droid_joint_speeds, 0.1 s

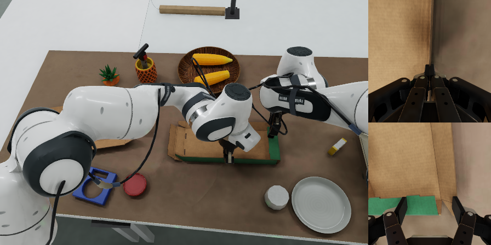R joints 8 20 7 -112 1 123 -65, 539 -205 35, -20 4 -98, 97 -14 -21, 72. L joints -3 30 -49 -111 21 125 26, 410 -41 37, -9 1 -100, -99 -6 9, 3. Camera -4 16 949, 52 10 -85, 10 -99 -6

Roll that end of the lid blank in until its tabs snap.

[-0.02, 0.01, -0.10, -0.01, 0.24, -0.01, 0.42, 0.20, 0.00, 0.00, 0.00, 0.00, 0.00, 0.00, 0.00, 1.00]
